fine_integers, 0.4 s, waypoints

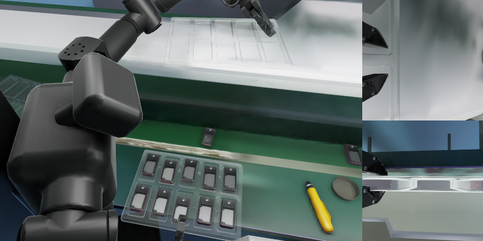R 226 5 28, 33 94 -2, 1 2 100, 19. L 638 450 516, 69 -15 -71, -21 -98 0, 45. Camera 159 -400 1016, 11 67 -73, 99 -17 -1
22597,486,2813,3600,20636,20230,1900,63758,44999,51634,28149,-3037,11702,4467

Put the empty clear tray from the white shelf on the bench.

27972,742,11804,3522,20370,20313,0,63942,45032,48991,28111,-3058,11688,4517
